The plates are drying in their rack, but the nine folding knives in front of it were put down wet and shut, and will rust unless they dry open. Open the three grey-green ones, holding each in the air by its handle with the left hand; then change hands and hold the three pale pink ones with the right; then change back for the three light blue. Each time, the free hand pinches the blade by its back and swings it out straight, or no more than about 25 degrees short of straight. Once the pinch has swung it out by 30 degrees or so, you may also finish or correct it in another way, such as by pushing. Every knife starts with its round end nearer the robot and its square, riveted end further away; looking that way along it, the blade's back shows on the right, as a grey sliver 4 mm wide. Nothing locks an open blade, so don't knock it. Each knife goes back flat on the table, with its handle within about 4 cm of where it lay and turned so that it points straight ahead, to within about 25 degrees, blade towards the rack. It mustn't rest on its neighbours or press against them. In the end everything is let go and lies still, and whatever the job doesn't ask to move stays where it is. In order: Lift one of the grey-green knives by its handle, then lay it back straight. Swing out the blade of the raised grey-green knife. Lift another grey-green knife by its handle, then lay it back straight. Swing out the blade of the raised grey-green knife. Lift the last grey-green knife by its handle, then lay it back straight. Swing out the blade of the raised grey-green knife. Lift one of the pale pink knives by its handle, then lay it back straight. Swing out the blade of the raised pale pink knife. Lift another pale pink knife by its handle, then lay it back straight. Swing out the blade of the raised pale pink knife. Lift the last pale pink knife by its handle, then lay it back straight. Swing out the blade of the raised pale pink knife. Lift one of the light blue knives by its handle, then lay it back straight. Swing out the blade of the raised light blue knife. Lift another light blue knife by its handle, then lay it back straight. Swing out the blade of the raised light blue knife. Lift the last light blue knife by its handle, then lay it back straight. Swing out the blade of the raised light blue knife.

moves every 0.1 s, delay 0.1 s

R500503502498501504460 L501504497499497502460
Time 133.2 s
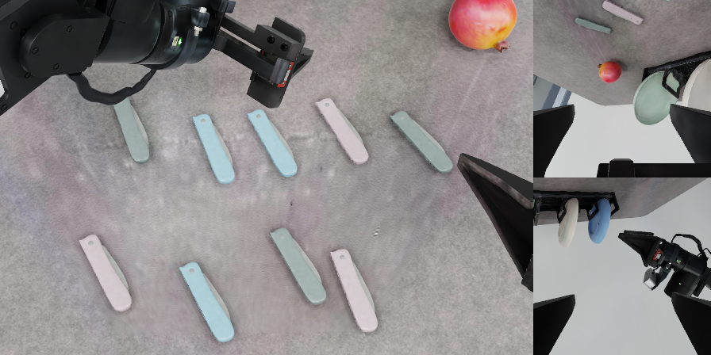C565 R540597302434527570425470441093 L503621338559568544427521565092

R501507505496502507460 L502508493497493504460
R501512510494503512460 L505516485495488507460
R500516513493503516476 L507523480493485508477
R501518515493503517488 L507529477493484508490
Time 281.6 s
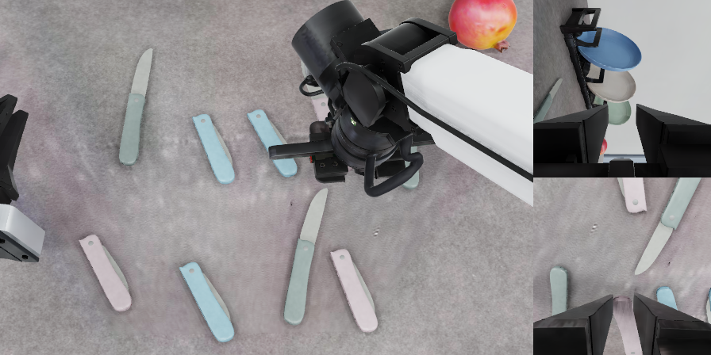C565 R525669328498599515400499491019 L443645334541500591500400500026

R503511511501514499490 L473503509498499499500
R503510509501513498490 L475503509
R503509509501513498490 L476502509498499499500
R503507507501511498490 L481503507
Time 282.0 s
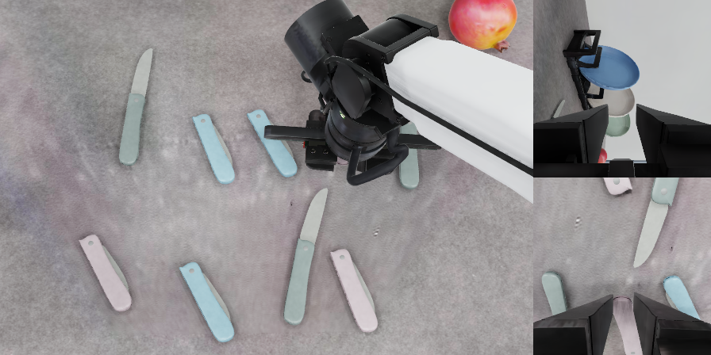C565 R524673331500599515400499509019 L432644338539500592500400500026

R504506505501509498490 L485504505497499499500
R504505505501507498490 L486504505498498499500
R504504504501506497490 L488504504
R504505503501504497490 L490503504
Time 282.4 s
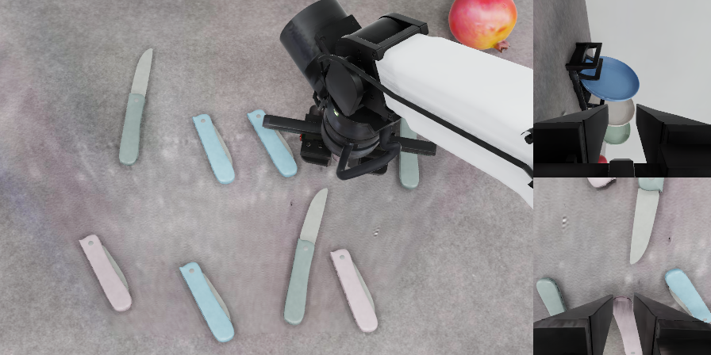C565 R524674333502599515402499519019 L426644341537501593500400501026

R504507502501503497490 L492501503
R503506501 L495502502498499499500
R504507500 L497503501
R504509499 L497503501
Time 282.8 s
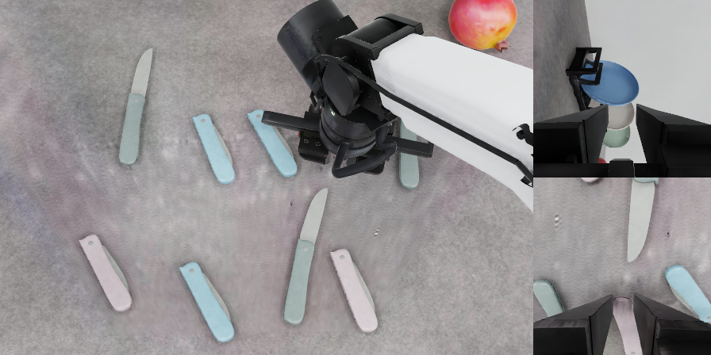C565 R524676334502599516403499522019 L424644342537501593500400501026

R504508499 L497503500
R504507500 L497503500
R504507500 L498503500
R505507499 L499503500
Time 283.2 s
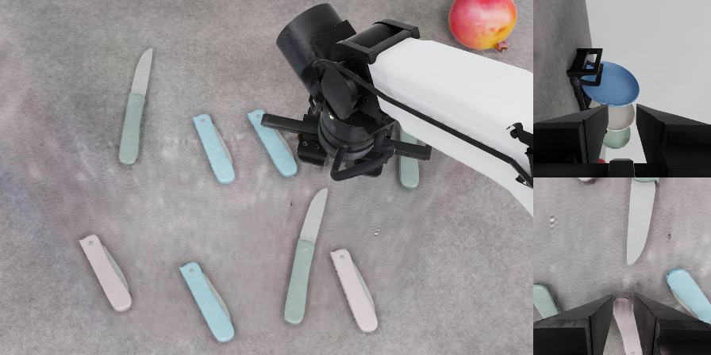C565 R524677334502599516403499522019 L423644342536501593500400501026

R505506499 L499503500
R505504499 L499503500
R505503499 L499503500
R505503499 L499503500
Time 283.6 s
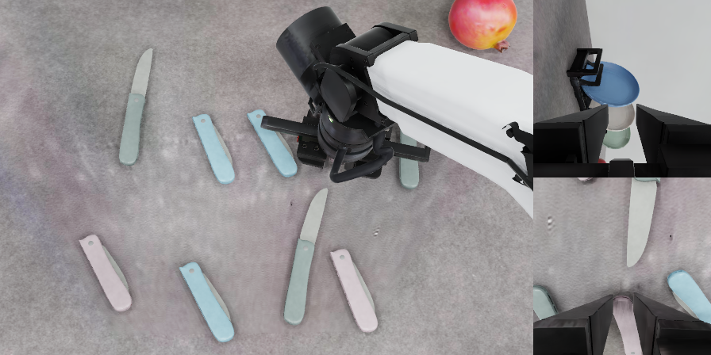C565 R524678334502599516403499522019 L423644342536501593500400501026

R505503499 L499502500
R505503499
R505503499
R505503499
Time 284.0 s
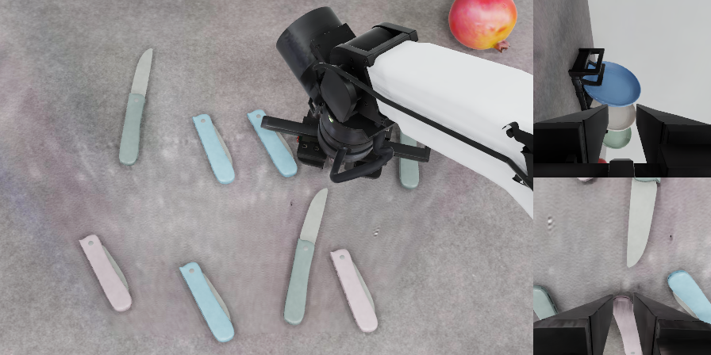C565 R524678334502599516403499522019 L423645342536502593500400502026

R505503499
R505503499
R503502499
R502501499
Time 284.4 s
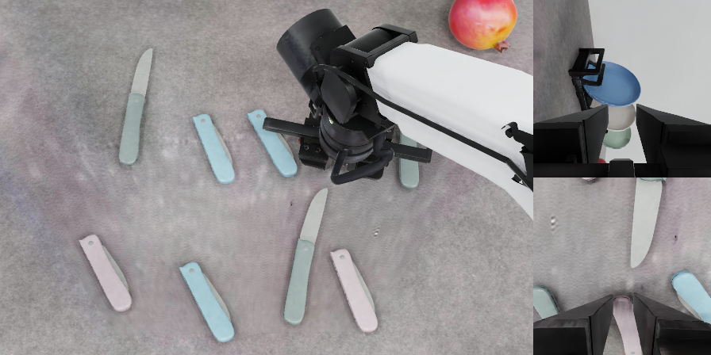C565 R525679334504599516403500523019 L423645342536502593499400502026

hold
hold
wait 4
R500500500500500500517
R500500500500500500517
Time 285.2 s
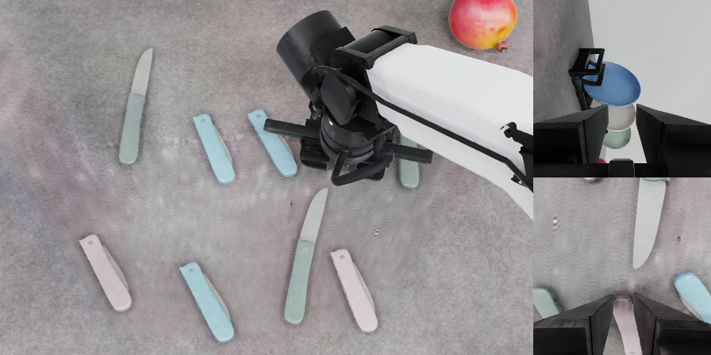C565 R525679334505599516403501523020 L423645342536502593499400502026

R500500500500500500512
hold
hold
hold
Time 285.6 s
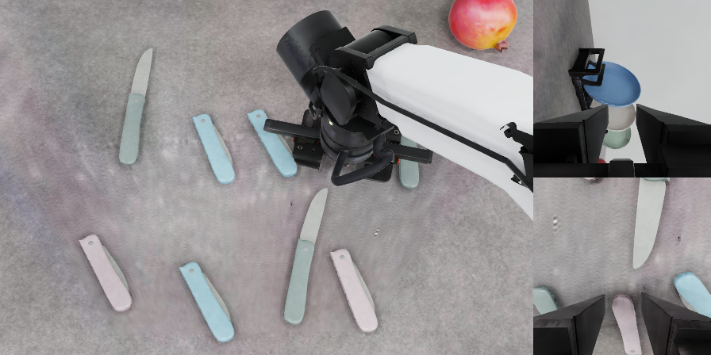C565 R525679334505599516403501523034 L423645342536502593499400502026

hold
R500494500
R500488500
R496484497500498500500
R491485495500495501500
R481488488500493501500
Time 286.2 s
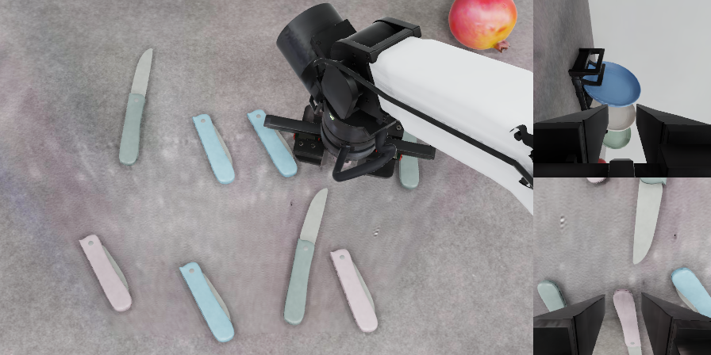C565 R525676333505599516402501522034 L423645342536502593499400502026

R472490482500491501500
R477492485500493501500
R477494485500494501500
R474495483500495501500
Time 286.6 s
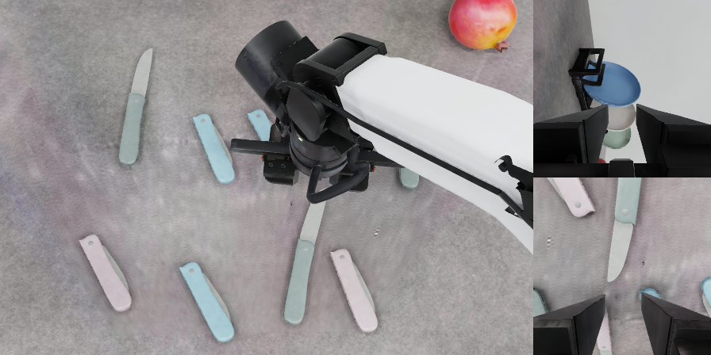C565 R517673327503599516401502511034 L423645342536502593499400502026

R467495479500493501500
R480496487500496501500
R481498488500497501500
R476499484500496500500
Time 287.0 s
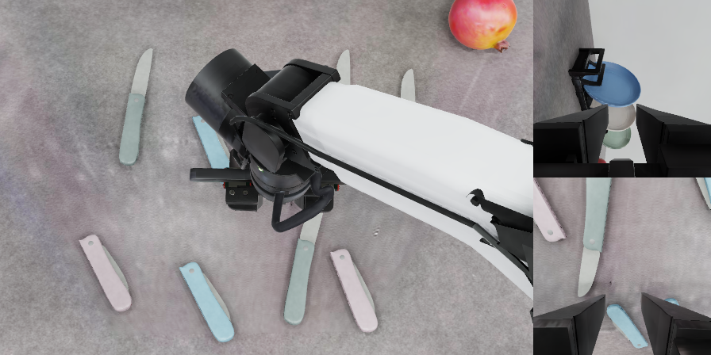C565 R507672321501599517400501503034 L423645342536502593499400502026

R467499478500494500500
R480499486499496500500
R482499488500497500500
R476500484500496501500
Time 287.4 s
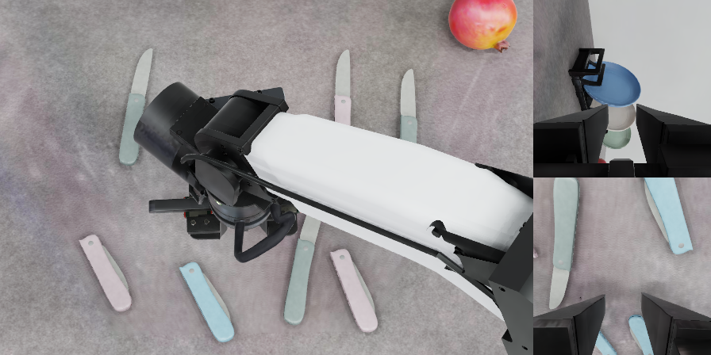C565 R498672314500599517400501496034 L423645342536502593499400502026

R468500478500494501500
R480500486499496501500
R481500488499497500500
R475501484499496500500
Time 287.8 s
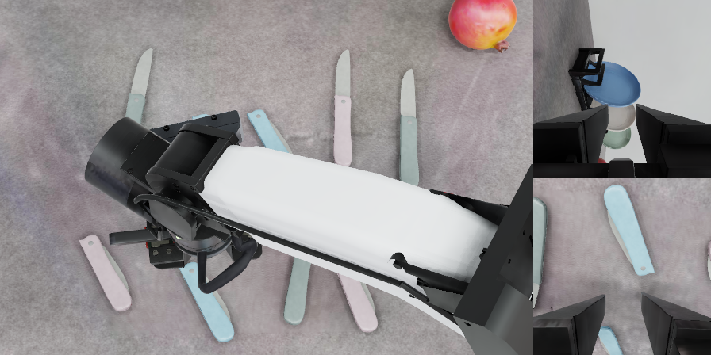C565 R489672308499598517401501489034 L423645342536502593499400502026

R468502477500493501500
R470502478500493501500
R475502482499494500500
R480501486499495500500
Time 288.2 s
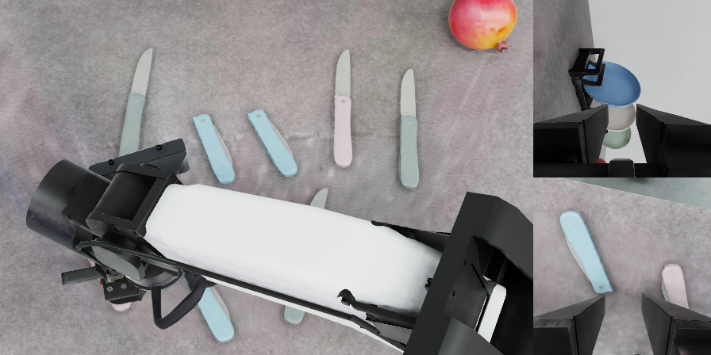C565 R478673300497598517402500479034 L423645342536502593499400502026

R488501491499497500500
R490501493500497500500
R489502493499496500500
R489502492499495500500
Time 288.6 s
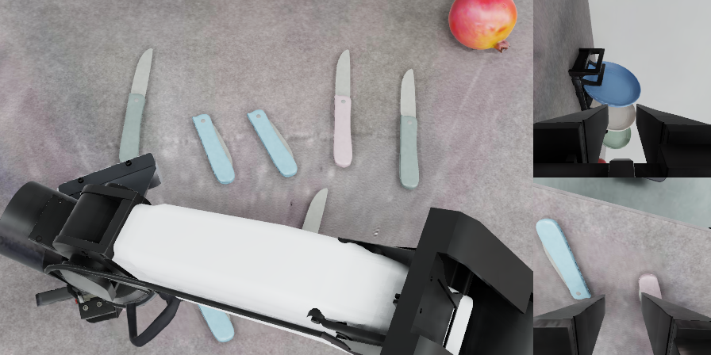C565 R473673297496598517403500475034 L423645342536502593499400502026

R491502493499496500500
R493501494
R494501496499498500500
R494502495499497500500
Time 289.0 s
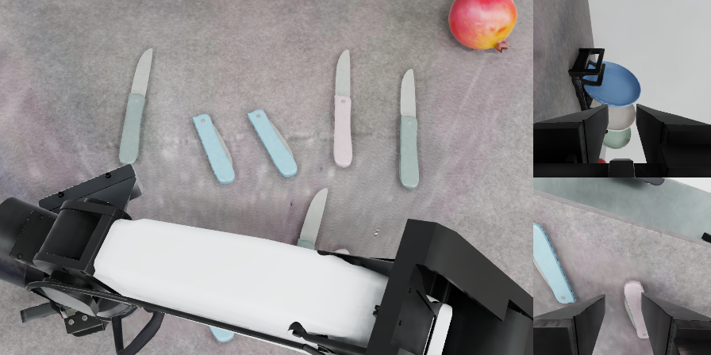C565 R470674295496598517404501471034 L423645342536502593499400502026

R493503495499496501500
R494503496499497501500
R495502497
R497501498
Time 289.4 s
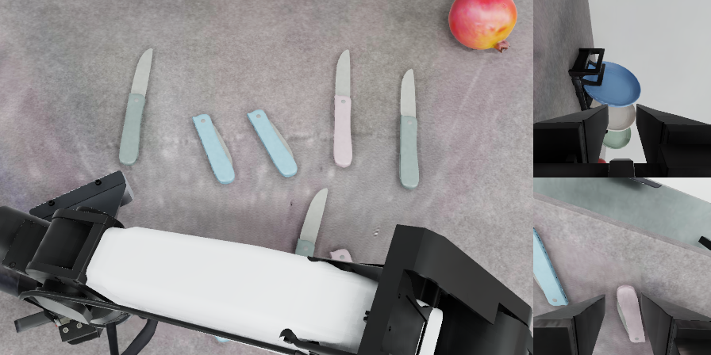C565 R468675293495599516405501468034 L423645342536502593499400502026

R497501499
R497501499
R497501499
R498500499
R497500499
R498500499
R498500499
R498500499
R498500499
R498500499
R498500499
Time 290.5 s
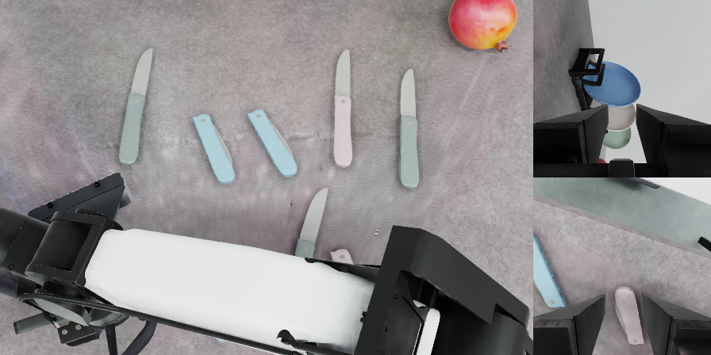C565 R468675293495599516405500467034 L423645342536502593499400502026

hold
hold
hold
hold
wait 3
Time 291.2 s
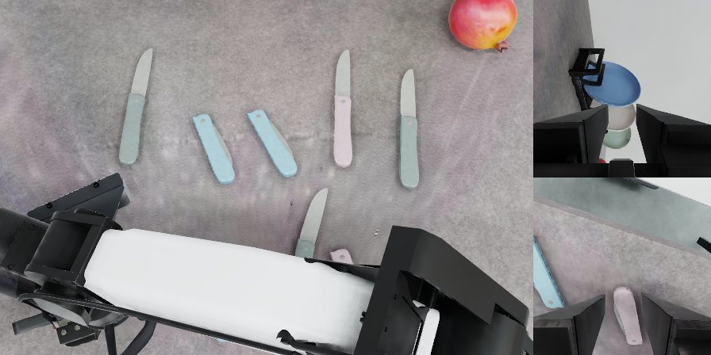C565 R468675293494599516406500467034 L423645342536502593499400502026

hold
R500503500
R500506500
R500506500
R502507500
R502508500
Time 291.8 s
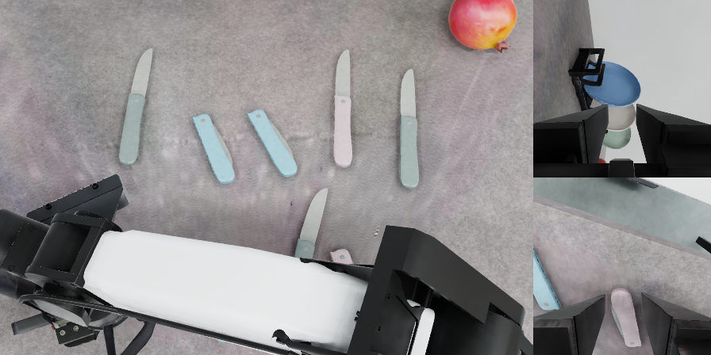C565 R467677293494599516406499467034 L423645342536502593499400502026

R502508500
R501506500
R501505500
R502504500
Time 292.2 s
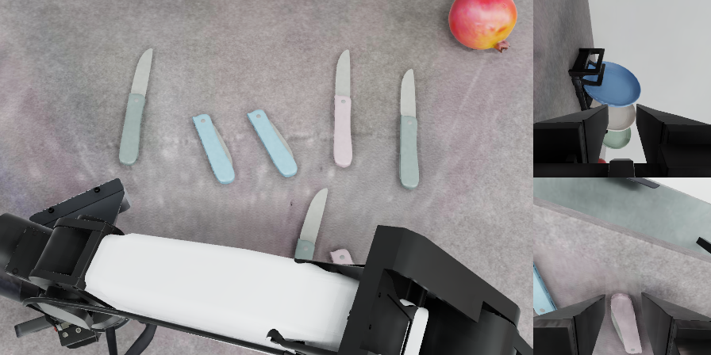C565 R467679293494599516406499467034 L423645342536502593499400502026

R502502499
R502502499
R502502500
R502501500
R502501500
R502501500
R502501499
R502501499
R502501500
R502501500
R502501499
R502501500
R502501500
R502501500
R502501500
R502501500
R502501500
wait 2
R501501500500500499466 L500501500500500500492
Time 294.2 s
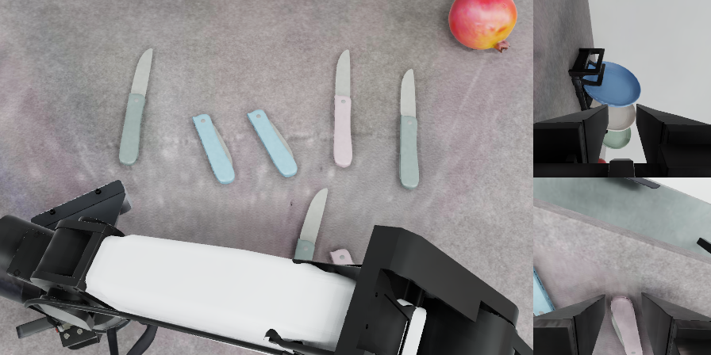C565 R467679293494599516406499467034 L423645342536502593499400502026

R501500500500500499466 L500500500500500500492
R500500499500500500481 L500500500500500500495
R500500499500500500482
R500500499500500500482
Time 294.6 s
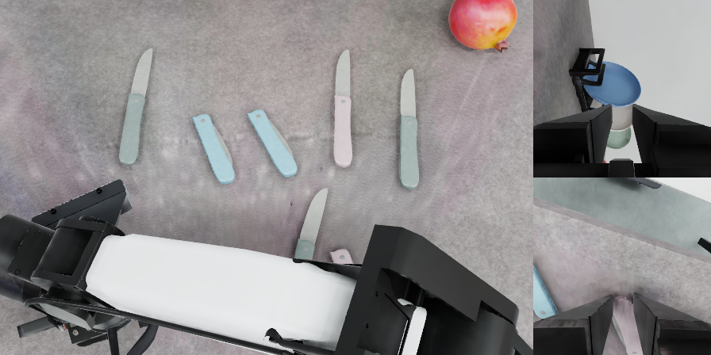C565 R467679293494599516406500467019 L423645342536502593499400503019

hold
R500496499
R500492499
R502490500500495500490
R502489501501491500490
R506486503501484501490
R510485503501480500490
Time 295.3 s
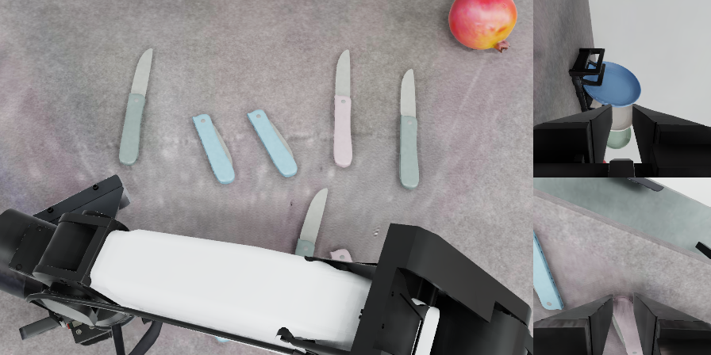C565 R469677293494599515408501460019 L423645342536502593499400503019

R512481505501478501490
R514480505501477501490
R515479505501477501490 L505500498501504500500
R515480505501477501490 L511500496501508500500
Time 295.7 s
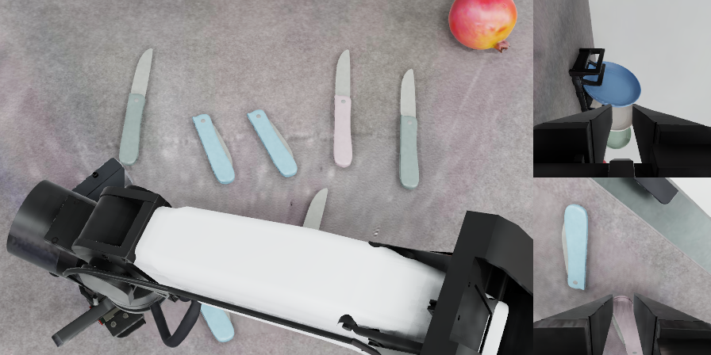C565 R475670295490599513422500437019 L423645342537502593499400503019

R517481504500476501490 L523500491501515500500
R518481504500476501490 L532500488500519499500
R517483504500478501490 L538501486500520499500
R515485503500480500490 L539501485500519499500
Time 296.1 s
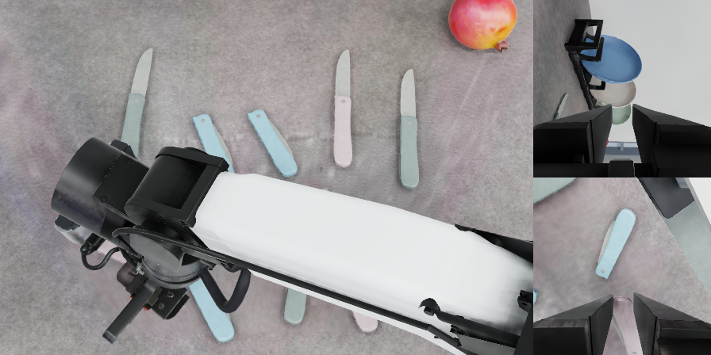C565 R482663298486599510443500418019 L432645339553501585499400502019

R511488501500484500490 L532501487501515500500
R512488501500484501490 L531501487501514500500
R514488502499483501490 L534501486500515500500
R512489503500485501490 L530500488500514500500
